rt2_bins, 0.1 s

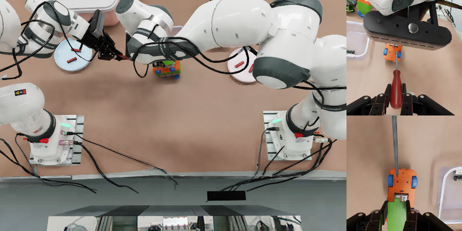R 279 32 117, -2 -27 -96, 100 1 -2, 35. L 283 214 165, -18 -65 -74, -97 -2 25, 24. Camera -242 -14 1030, 28 0 -96, -2 -100 -1

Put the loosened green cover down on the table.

0 128 128 128 128 128 128 255 128 128 128 128 128 128 254
